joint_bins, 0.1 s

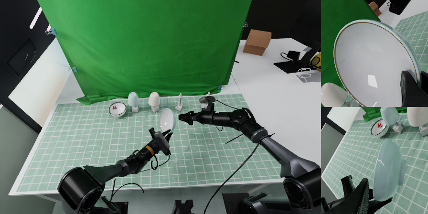R joints 17 83 -62 65 41 -40, 340 -54 264, 44 76 -48, 48 -65 -60, 99. L joints -39 86 -27 7 -47 32, 304 32 183, 72 -67 -16, -62 -53 -58, 11. Camera -84 70 855, 64 0 -77, -3 -100 -2

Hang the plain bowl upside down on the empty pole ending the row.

128 128 128 131 130 125 255 127 128 128 129 126 125 8
